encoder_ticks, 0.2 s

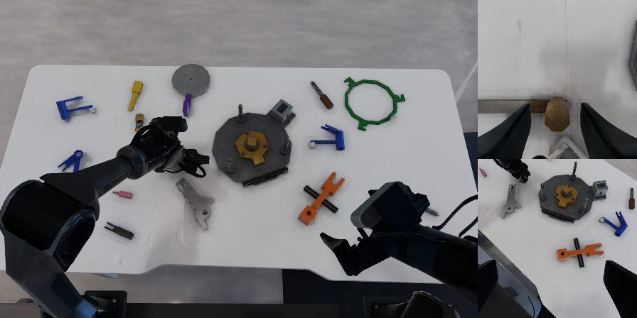R joints 53 45 -54 -10 66 13, 150 -166 286, 48 42 -77, 66 -75 0, 99. L joints -27 107 -59 14 33 -37, 343 165 31, 25 2 -97, 0 -100 -2, 46. Camera 2 1 852, 40 2 -92, 2 -100 -1
2654,2564,1430,1935,2796,2198,99,1737,3268,1375,2203,2429,1622,46

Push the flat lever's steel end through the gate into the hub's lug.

2654,2564,1430,1935,2796,2198,100,1739,3278,1374,2207,2413,1619,46
